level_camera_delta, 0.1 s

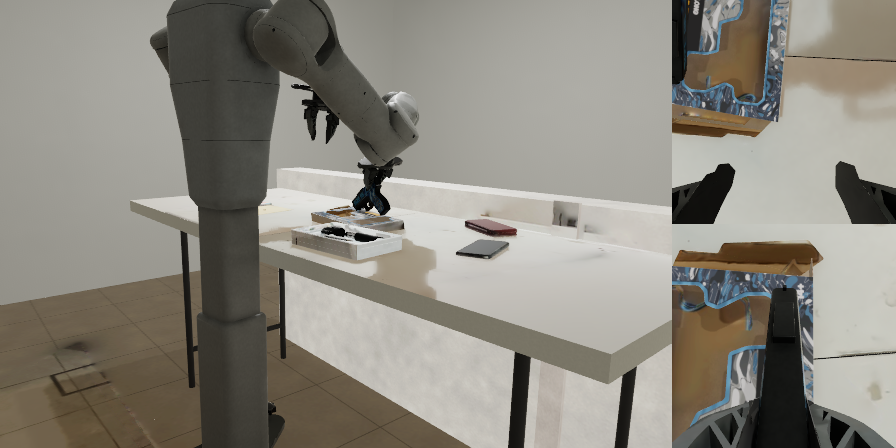R 103 177 1523, -25 86 45, 84 -4 54, 20. L -45 31 1591, -6 97 -25, -75 -21 -62, 57. Camera 282, 0 18 98, 100 0 0

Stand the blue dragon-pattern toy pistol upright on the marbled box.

R500500500500500500480 L500500500500500500502
